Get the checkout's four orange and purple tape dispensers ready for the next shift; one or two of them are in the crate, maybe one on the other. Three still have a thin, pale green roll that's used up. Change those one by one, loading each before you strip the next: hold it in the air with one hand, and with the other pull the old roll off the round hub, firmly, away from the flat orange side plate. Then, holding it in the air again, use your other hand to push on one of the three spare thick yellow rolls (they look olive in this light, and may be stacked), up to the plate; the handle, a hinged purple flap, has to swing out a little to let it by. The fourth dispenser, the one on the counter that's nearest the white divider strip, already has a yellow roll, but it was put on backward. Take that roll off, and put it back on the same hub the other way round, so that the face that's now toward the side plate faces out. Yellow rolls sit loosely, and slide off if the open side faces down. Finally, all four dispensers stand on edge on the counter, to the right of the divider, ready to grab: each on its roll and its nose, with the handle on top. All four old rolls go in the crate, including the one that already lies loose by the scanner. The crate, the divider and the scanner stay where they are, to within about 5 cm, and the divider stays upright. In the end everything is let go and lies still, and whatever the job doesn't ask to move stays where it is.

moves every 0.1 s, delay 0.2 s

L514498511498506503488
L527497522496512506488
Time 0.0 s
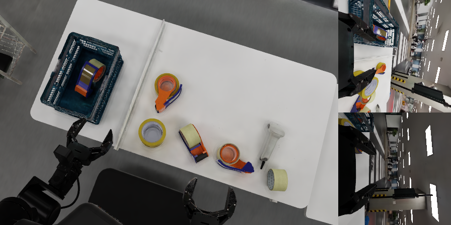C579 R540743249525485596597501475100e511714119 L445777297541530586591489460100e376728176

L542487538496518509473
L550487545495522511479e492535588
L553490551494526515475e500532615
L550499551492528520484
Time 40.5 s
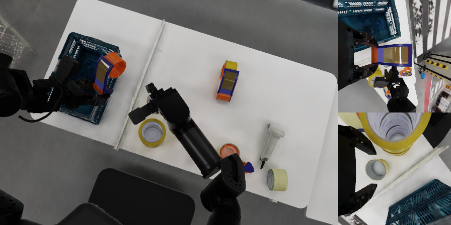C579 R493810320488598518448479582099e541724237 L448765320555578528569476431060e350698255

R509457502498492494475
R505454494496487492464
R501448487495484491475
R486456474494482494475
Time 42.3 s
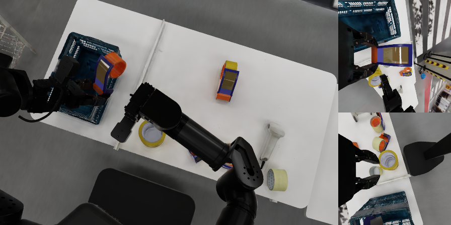C579 R483779298501600501418500557042e548712243 L448765320555578528569476431060e350698255

R499530494
R502525499
R500520498
R499511499500500500460
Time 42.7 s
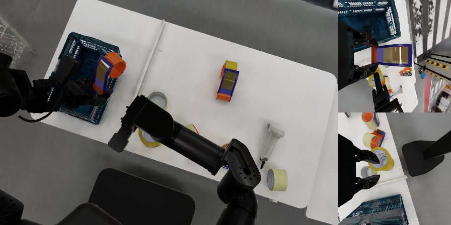C579 R480790294500600500417500556042e548714242 L448765320555578528569476431060e350698255

R499504499500500500460
R498501500500500500467
R498501500500500500486
R498500499500500500486
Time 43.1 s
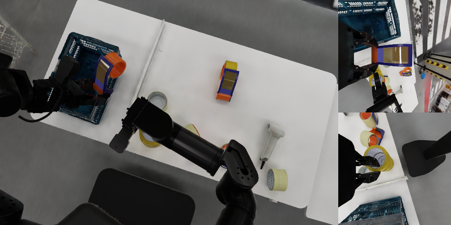C579 R481793293501600500417500556014e548715241 L448765320555578528569476431060e350698255

R499500499500499500487
hold
hold
hold
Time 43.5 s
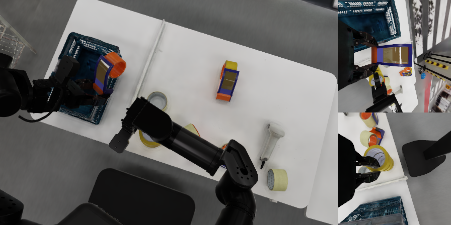C579 R480793293501600500417500556014e548715242 L448765320555578528569476431060e350698255

hold
R499488500 L508500514502498494490
R499475500 L517500527504496488490
R503457506502503502490 L526501539506493483490
R509448510503505504490 L533501547507492479490
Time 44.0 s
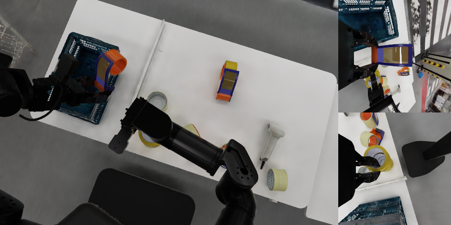C579 R479789292501600500417501555014e549713242 L451764326561572532568473432060e352702255

R517443517506510508490e531476497 L541502542508490474490
R523442523509514510490e537476491 L546503534509488471490
R529441527511516511490 L551507502509489469490
R526442525511515512490 L553507479510490469490
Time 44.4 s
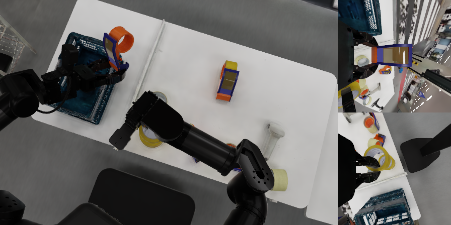C579 R487765299490599509428487568014e560707239 L471761345577535553563455437060e363721249

R527442524510515512490 L549510458507492473490
R526442524510516512490 L544509451506493476490e549548445
R527441525511516512490 L540507448507493478490e555541445
R527442524511515512490 L538508448505493478490
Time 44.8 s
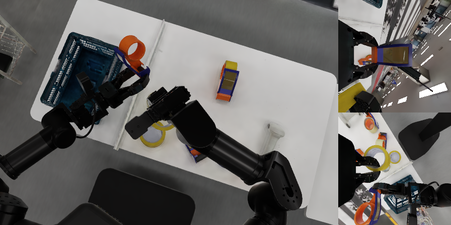C579 R496746307479595524445469577014e570702233 L488762332578500563552443436060e378739235

R526445523512515512490 L533508456504495482490
R525447522514514512490 L529508462504496485490
R512470512515506508490 L517506478503497491490
R502491503515500504490 L511506487500499496490
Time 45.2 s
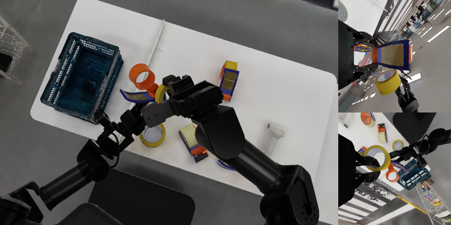C579 R506722317470583547470445578014e577701226 L502763313568472568539436434060e398750219

R497504497507498501490 L503501497e501500507
R501501498 L503500498e497500508
R502497501 L503500499
R502497501 L502500499
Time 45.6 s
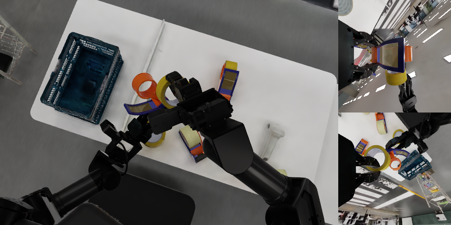C579 R506723317468578554470437572014e579703222 L503764311567471569539435435060e404751217

R502497501
R502497501
R502498501
R502499500
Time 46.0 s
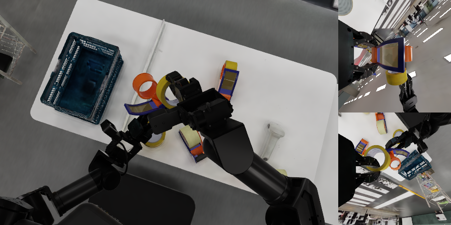C579 R506722317468578554470437572014e579702222 L503764311567471568538435434060e403751218

hold
hold
hold
hold
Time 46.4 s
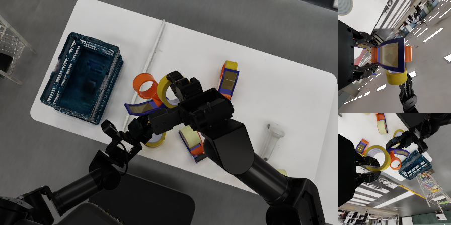C579 R506722317468578554470437572014e578702224 L503764311567471568538435435060e403751218

R486501500497500499490
R472503499494500497490
R460504498493499496490
R460505498492499495490
R468507501494499496490
R477508505496500497490
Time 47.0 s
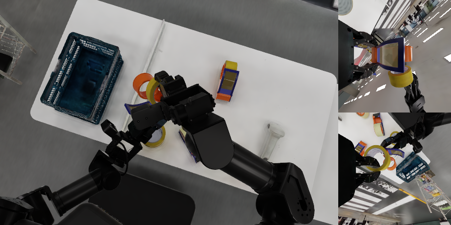C579 R493723316472584546467446578014e571701233 L503764311567471568538435435060e403751218

R488510506
R492508506
R497507506
R496507505
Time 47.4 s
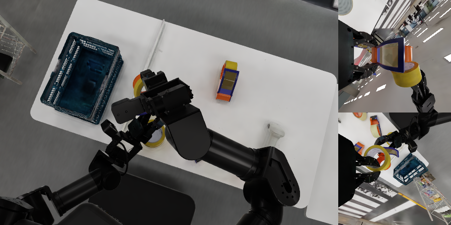C579 R487726319475586544466450580014e564700240 L503764311567471568538435435060e403751218

R496507504
R496508503
R498508501501500501490
R499508498502500502490
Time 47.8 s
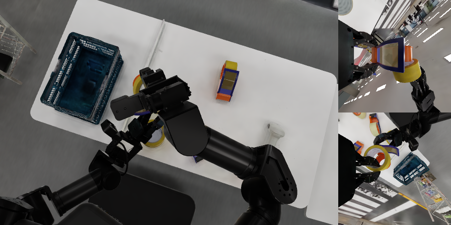C579 R486728321474586544466449579014e564701240 L503764311567471568538435435060e403751218

R501508495504500503490
R502506495505500503490
R502504495506500504490e512508486
R501502496507500505490
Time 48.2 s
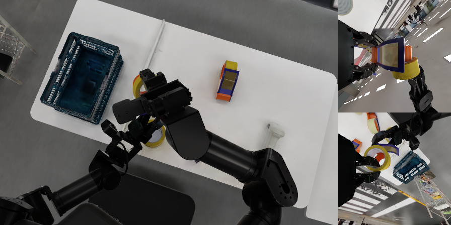C579 R487730320472583549468444576014e566704236 L504764311567471568538435435060e403751218

R501504495507500504490
R501505495507500504490
R501505496507500505490
R501504497508500505490
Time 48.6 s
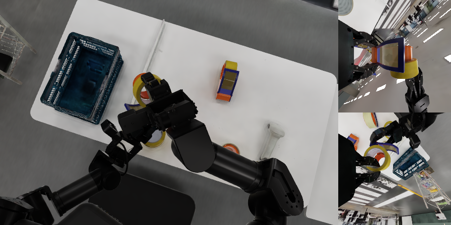C579 R487730319467575558472434569014e570708230 L503764311567471568538435435060e403751218

R499505500507501504490
R498508503506501504490
R498507502503500502490
R500504499
